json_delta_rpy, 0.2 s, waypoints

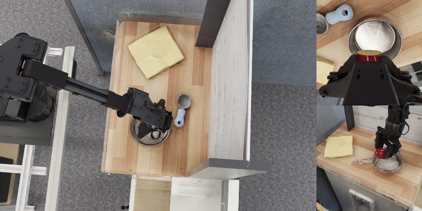R 287 -24 65, -16 15 -98, -47 -88 -6, 40. Camera 325 -188 959, -2 22 -98, 100 8 0

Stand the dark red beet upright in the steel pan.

{"arm": {"position": {"x": 0.9, "y": -5.4, "z": -6.3}, "rotation": {"roll": 4.4, "pitch": 5.9, "yaw": -7.3}, "grip": 0.48}}
